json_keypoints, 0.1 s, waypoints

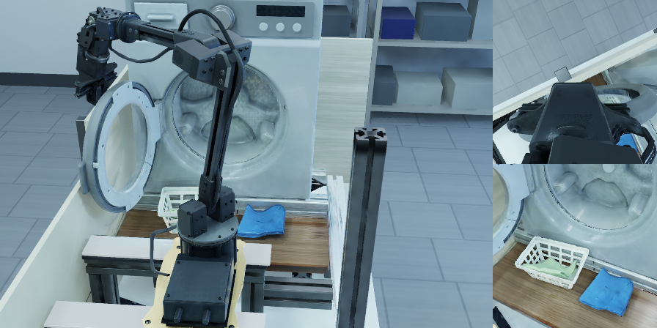R 190 228 320, 21 26 -94, 90 -44 8, 0. Camera -804 -132 741, 88 8 -48, 9 -100 0
{"arm": {"points": [164.6, 197.6, 433.1, 180.8, 232.8, 319.1, 198.7, 224.1, 320.7]}}

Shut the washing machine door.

{"arm": {"points": [135.2, 134.8, 432.1, 160.7, 173.9, 321.1, 176.5, 161.7, 322.2]}}
